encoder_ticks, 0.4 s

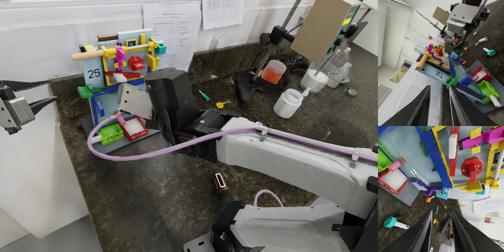R joints 27 63 39 -5 32 -60, 341 -155 232, 90 -13 -42, 37 -30 88, 28. L joints 0 91 45 43 71 60, 367 71 267, 32 -95 -2, -53 -16 -83, 28. Camera -34 6 597, 54 -41 -74, -41 -89 20
2358,2765,2490,1988,2412,1370,28,2045,3087,2556,2535,2855,2732,28

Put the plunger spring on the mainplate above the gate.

2296,2768,2552,1816,2440,1620,28,2045,3087,2556,2535,2855,2732,28
